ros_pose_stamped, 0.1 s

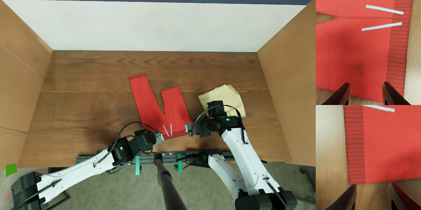R 164 -193 100, 8 26 -96, 98 13 12, 32. L 126 43 98, 37 -39 -84, -92 -30 -26, 32. Camera 65 30 785, 32 -4 -95, -3 -100 4
right_pose: {position: {x: 0.1640, y: -0.1929, z: 0.1004}, orientation: {x: -0.646, y: -0.750, z: -0.128, w: 0.055}}
right_gripper: {position: 0.0318}
left_pose: {position: {x: 0.1261, y: 0.0425, z: 0.0977}, orientation: {x: 0.756, y: -0.591, z: 0.278, w: 0.043}}
left_gripper: {position: 0.0324}

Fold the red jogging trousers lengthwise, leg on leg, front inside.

right_pose: {position: {x: 0.1771, y: -0.1959, z: 0.1157}, orientation: {x: -0.720, y: -0.681, z: -0.128, w: 0.025}}
right_gripper: {position: 0.0329}
left_pose: {position: {x: 0.1615, y: 0.0188, z: 0.1191}, orientation: {x: 0.820, y: -0.501, z: 0.266, w: 0.076}}
left_gripper: {position: 0.0328}
